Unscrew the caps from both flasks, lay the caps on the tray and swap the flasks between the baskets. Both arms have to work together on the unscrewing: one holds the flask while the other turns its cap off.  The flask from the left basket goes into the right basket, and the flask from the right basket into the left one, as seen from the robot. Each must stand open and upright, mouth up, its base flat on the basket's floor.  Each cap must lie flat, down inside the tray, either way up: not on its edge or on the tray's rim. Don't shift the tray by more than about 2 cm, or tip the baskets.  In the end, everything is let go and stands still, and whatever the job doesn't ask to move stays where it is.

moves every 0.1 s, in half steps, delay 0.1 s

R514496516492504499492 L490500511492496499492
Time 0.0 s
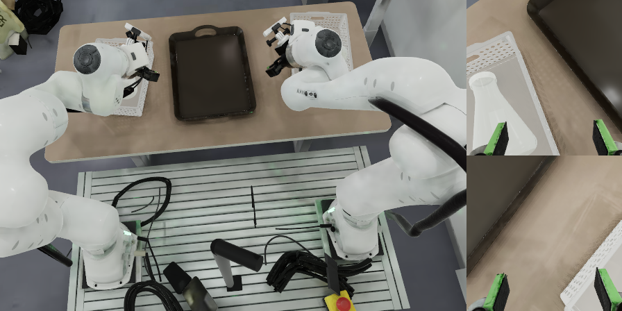C567 R535750445474582551569479569081e598646324 L425746434514582555590513458082e392646299

R528494532484508500492 L481500520484492498492
R549488559472514498494 L470500540474486497493
R557492570466518495500 L465502548468484496500
R567492584463522493500 L458504555462480497500
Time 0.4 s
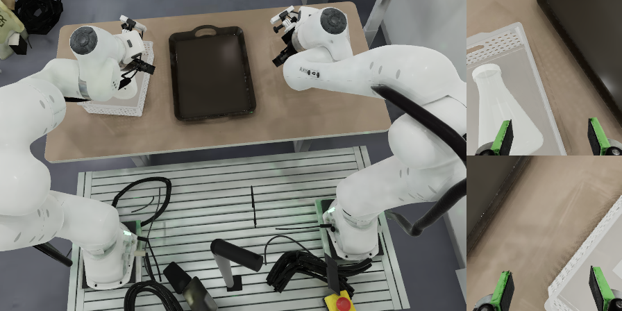C567 R543749453479589540575488565073e598646330 L420747438512589544593506464073e393646305

R571496588461524493500 L454502558460478499500
R573500588459526490500 L454502558460478501500
R573498590459526488500 L456504561460478501500
R571506588461526487500 L458514557459476503500
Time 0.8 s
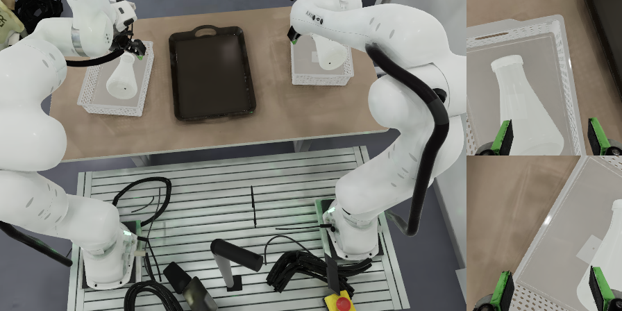C567 R559749470490598516586500552073e593649350 L410748450507598518598497480073e395648325

R573512588464526485500 L458522555461476505500
R562528577468522484500 L466532546465480507500
R550534565472520484500 L471532534471482508500
R534532545479516489500 L481526524477486505500
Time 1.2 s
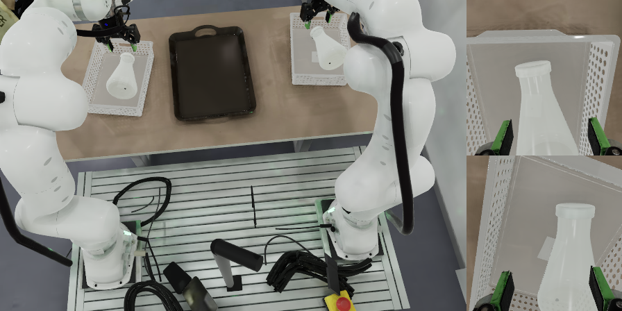C567 R573754486501600491594502535073e588661375 L403755459503600492600497497073e397658348

R529526536487510492500 L485522518483490504500
R519514521494504497500 L490516513492494503500
R510510515 L492512511
R505504507 L495504505
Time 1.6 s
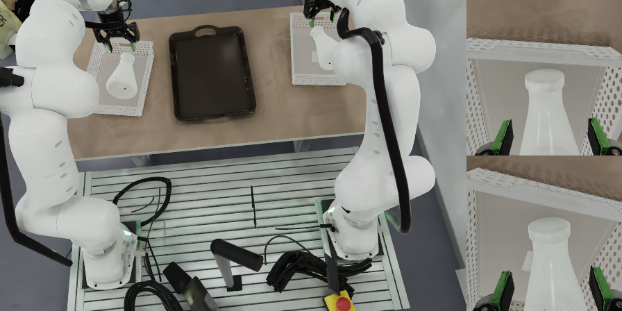C567 R578760493505598483596500529073e586672387 L400760462501598482600500503073e398665359

R502500502 L496500503
hold
hold
R501512496 L498514500
R499526492 L496528497
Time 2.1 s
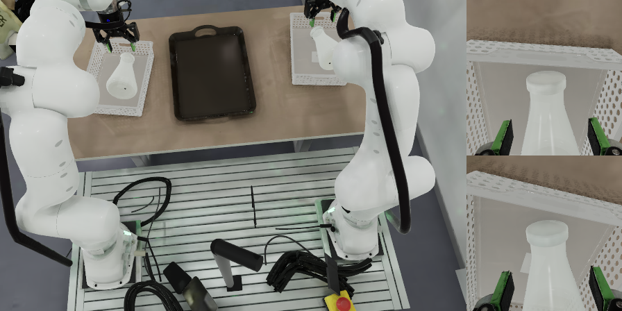C567 R579761493505598483596500529073e586672388 L400760463501598482600500504073e398665359

R499544490 L497548494
R501552490 L497554492500498500500
R503546490 L499550490
R503540492 L501542492
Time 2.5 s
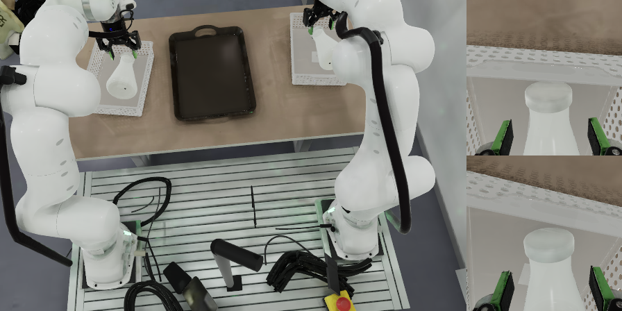C567 R579769491505598482596500529073e586672388 L399770461500598482600500504073e398666360

R501526496 L501526494
R500520498 L501518496
R500510502 L502508500
R500504502
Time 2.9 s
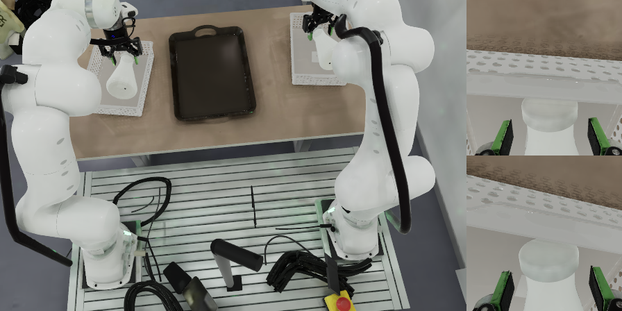C567 R579775490505598483596500529073e586672388 L399775460500598482600501504073e398667361

hold
hold
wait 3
R500502500500500500460 L500500498500500498460
R500502500500500500460 L500502498500500500460
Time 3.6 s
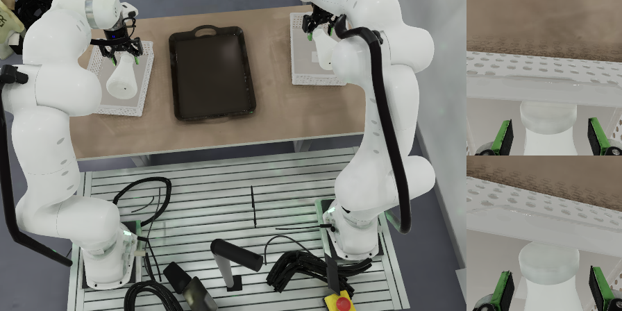C567 R579775490505598483596500529071e586672388 L399775460501598482600500505072e398667361

R500502500500500500460 L498502498500500500460
R500502500500500500460 L498502500502500500460
R500502500500500500460 L498500500502500500460
R500502500500500500460 L498500498500500500460
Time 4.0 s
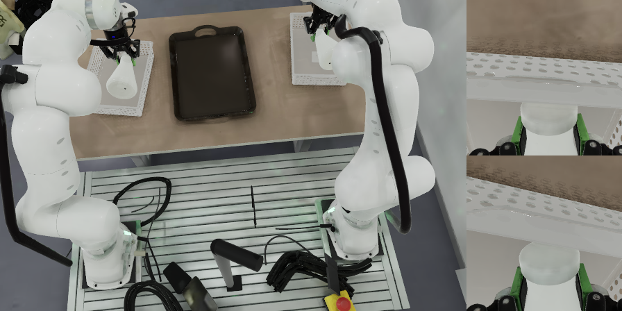C567 R579775490505598483596500529046e586672388 L399776460501598482600500505046e398667361

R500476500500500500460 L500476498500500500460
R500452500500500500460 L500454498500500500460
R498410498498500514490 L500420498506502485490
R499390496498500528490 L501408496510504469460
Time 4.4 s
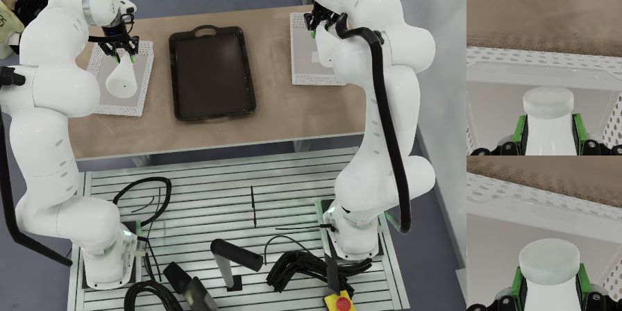C567 R578769490503599483596502529046e587671387 L400769461503599484600498504040e397665358

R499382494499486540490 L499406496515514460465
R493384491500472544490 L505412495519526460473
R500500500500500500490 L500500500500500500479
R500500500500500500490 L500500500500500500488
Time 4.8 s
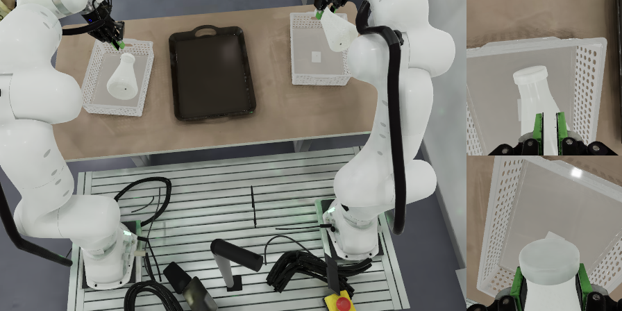C567 R579747490481597482590524537046e593667383 L399751460525597492597475494007e392659350

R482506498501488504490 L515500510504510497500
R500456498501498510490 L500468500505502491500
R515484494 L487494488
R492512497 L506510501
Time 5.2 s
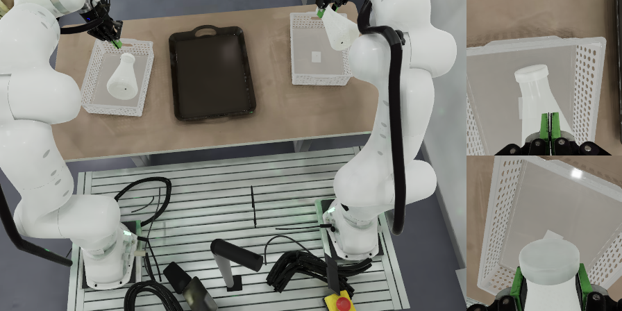C567 R578747489480596483589525539046e594666383 L399750461526596493596474492000e392658350

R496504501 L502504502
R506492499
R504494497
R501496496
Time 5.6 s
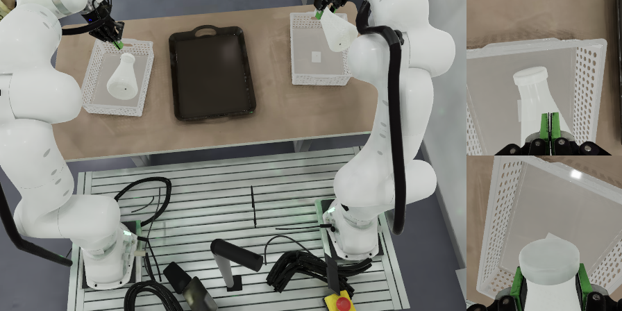C567 R578748490481597483589525539046e593667383 L400751461526596493596474492000e392659351

R500496498
R500496498
R500496498 L500508500497498510540
R500496498 L500516502492494517540
R500496498 L503526506486490526540
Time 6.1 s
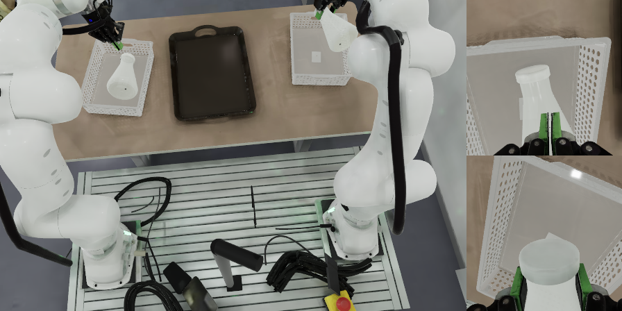C567 R577748490481597483589525539046e593667383 L400752461522597491597477494006e393659351

L501530510486488530540
L499524510488490527540
L501516508491494521540
L495512505496496512538
